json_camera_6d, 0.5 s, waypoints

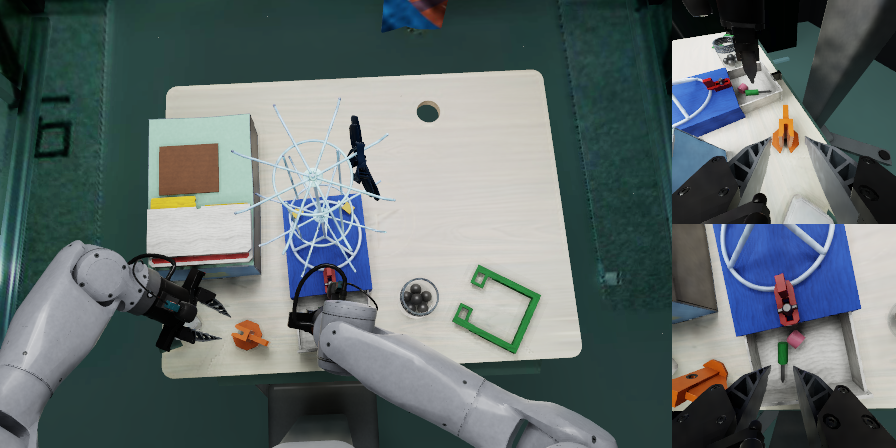R -23 177 1091, -14 8 99, 98 15 13, 26. L -207 180 1058, 66 42 63, -37 90 -22, 39. Camera 1163, 0 -23 -97
{"right": {"position": [-0.023, 0.177, 1.091], "rotation": [0.134, -0.986, 0.094, 0.981, 0.146, 0.126], "gripper": 0.026}, "left": {"position": [-0.207, 0.180, 1.058], "rotation": [0.660, 0.084, -0.746, -0.367, 0.903, -0.223], "gripper": 0.039}}

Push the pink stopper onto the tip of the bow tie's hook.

{"right": {"position": [-0.029, 0.179, 1.128], "rotation": [0.132, -0.987, 0.091, 0.981, 0.143, 0.127], "gripper": 0.026}, "left": {"position": [-0.207, 0.180, 1.058], "rotation": [0.660, 0.085, -0.746, -0.367, 0.903, -0.222], "gripper": 0.040}}
